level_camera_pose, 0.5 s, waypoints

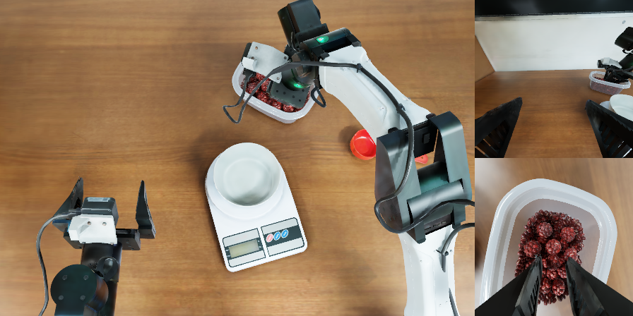R 68 844 454, -27 93 26, 32 -17 93, 29. L -207 726 214, 1 10 99, 100 2 -1, 95. Camera 897, -1 94 34, 100 1 0
R517711364473593526532483593029 L448682304501510599600502499095

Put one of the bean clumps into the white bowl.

R517711363473593526533483593022 L448681304
